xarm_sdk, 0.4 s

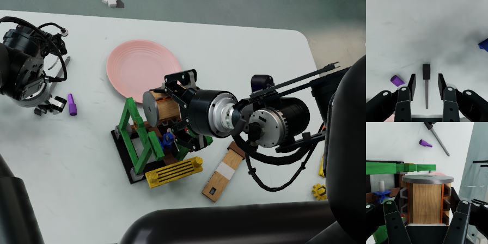R 354 9 215, 51 38 -77, 76 21 61, 63. L 451 239 50, 23 -8 -97, 43 90 3, 40. Camera 3 203 857, 42 -30 -85, -15 -95 27
right.set_servo_cartesian([353.8, 8.8, 215.0, 141.6, -10.5, 113.5])
right.set_gripper_position(611)
left.set_servo_cartesian([450.6, 239.4, 49.7, 178.1, 14.2, 154.1])
left.set_gripper_position(391)

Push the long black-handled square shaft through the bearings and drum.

right.set_servo_cartesian([353.8, 8.9, 215.1, 141.6, -10.5, 113.5])
right.set_gripper_position(436)
left.set_servo_cartesian([454.4, 237.2, 32.7, 178.3, 14.2, 154.1])
left.set_gripper_position(380)
